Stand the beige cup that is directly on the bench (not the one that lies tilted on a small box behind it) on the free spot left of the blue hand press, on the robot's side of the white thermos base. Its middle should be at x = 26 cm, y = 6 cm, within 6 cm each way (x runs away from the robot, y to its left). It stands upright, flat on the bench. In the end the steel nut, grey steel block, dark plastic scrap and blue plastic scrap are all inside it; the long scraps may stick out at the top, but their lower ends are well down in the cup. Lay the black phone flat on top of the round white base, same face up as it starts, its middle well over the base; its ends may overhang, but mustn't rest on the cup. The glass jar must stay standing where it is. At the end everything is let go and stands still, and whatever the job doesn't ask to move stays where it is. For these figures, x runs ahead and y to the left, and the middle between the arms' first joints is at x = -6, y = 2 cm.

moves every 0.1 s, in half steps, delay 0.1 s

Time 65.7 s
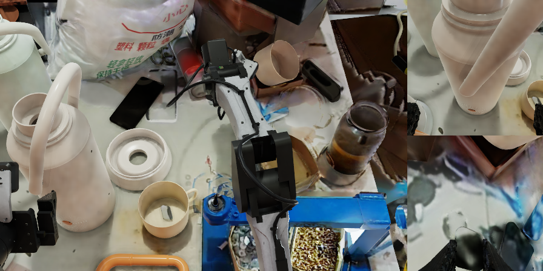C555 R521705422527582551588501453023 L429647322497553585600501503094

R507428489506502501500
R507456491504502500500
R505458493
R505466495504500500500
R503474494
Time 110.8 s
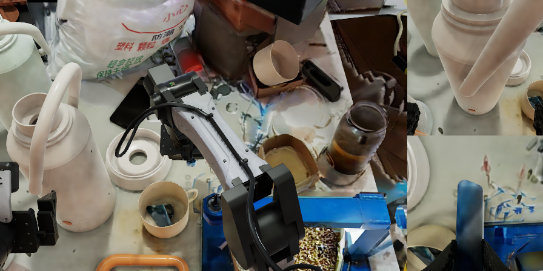C555 R492689366509598518600491501021 L429647322497553585600500503094

R459434404486474512500
R452430394486470512500
R459432406490476513500
R463454409490476513500
R467480409486478512500
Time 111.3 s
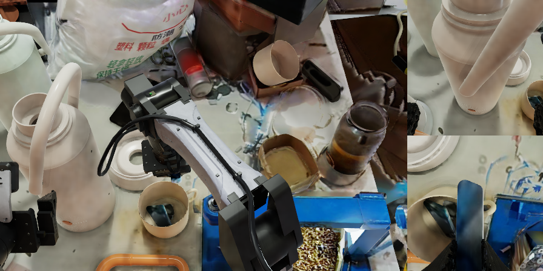C555 R484685354505599511599493515021 L429647322497553585600500503094

R469496408485478510500
R472520430487482510500
R477534459494488513500
R480542483500494514500
R477522493504496517500
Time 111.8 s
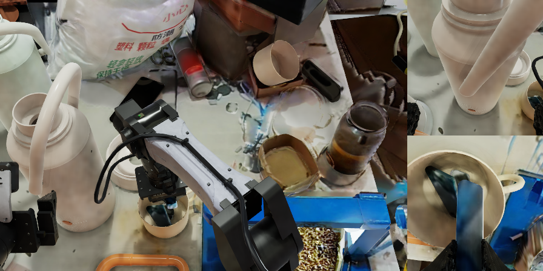C555 R482695343507600500597493525021 L429647322497553585600500503094

R473512503508496519500
R473512503506496517500
R476516499504496515500
R478512499503496512500
R480512500503496512500
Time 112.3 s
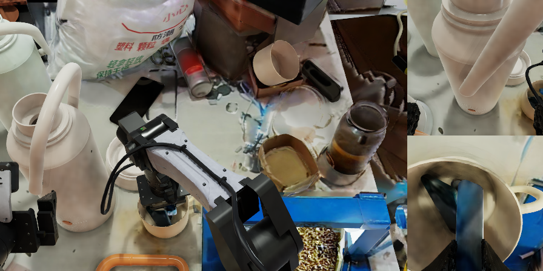C555 R481703345504600502597495525021 L429647322497553585600500503094

R480510498501496510500
R483512494499496510500
R485512494497498510500
R487512492497498508500
R487512492497498508500
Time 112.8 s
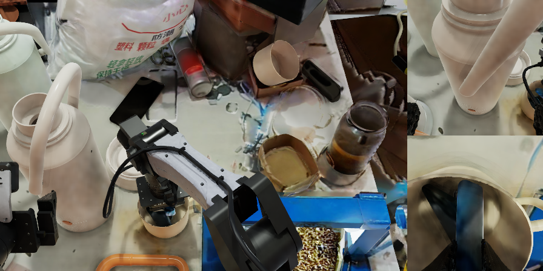C555 R480706346503600504597496526021 L429647322497553585600500503094

R487508492497498508500
R489502491497498508500
R489496491497498508500
R489494489497498508500
R489494489497498508500
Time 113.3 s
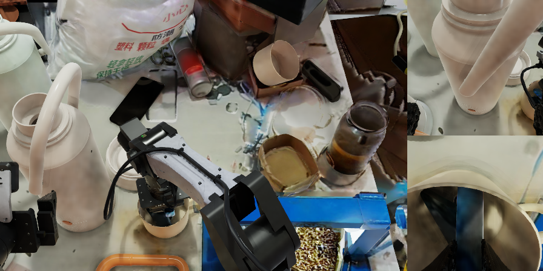C555 R480708346502600504597497526021 L429647322497553585600500503094

R491494489495498507500
R492494487495498507500
R492494487495498507500
R492494487495498505500
R492494487495498505500
R492494487495498505500
R492492487495498505500
R492492487497498506500
R493492489497498506500
R493492489497498506500
R493492489497498506514 L500500500500500500460
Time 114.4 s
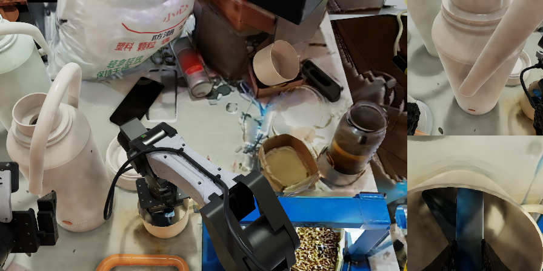C555 R479708346502600504596497526021 L429647322497553585600500503094

R493492489497498506508 L500500500500500500460
R493492489497500506500 L500500500500500500460
R493492489 L500500500500500500460
R495492491 L500500500500500500460
R495492491 L500500500500500500473
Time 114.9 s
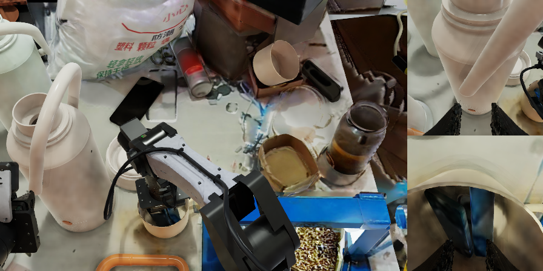C555 R479709346501600503596498527029 L429647322497553585600500503018

R497492492 L500500500500500500491
R497492492
R497492494
R495490493
R493460491503500504500
R493430489507500505500
R492402487509500505500
R492376487515500506500
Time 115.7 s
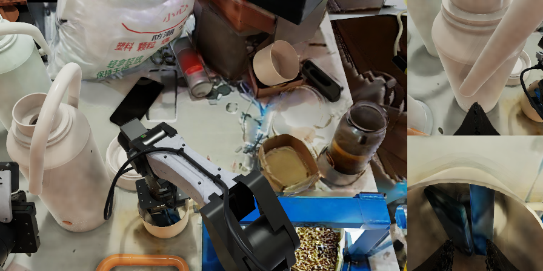C555 R479708346501600503596498527029 L429647322497553585600500503000

R492360481519500506500
R497360473520500504500
R511366479520502502500
R524372487520504500500
R531376492522504501500
